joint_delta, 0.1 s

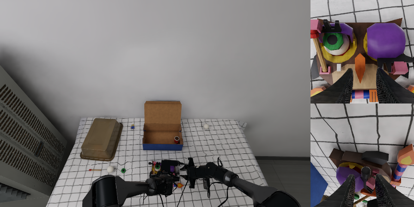R joints 28 81 -28 52 23 72, 211 -106 77, 23 49 -84, -97 5 -24, 24. L joints -71 102 -58 36 43 -94, 200 -4 74, 45 -4 -89, -6 -100 1, 27. Camera -67 48 936, 69 1 -73, 1 -100 0

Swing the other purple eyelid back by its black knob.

R500500500500500500501 L507505508501497498499
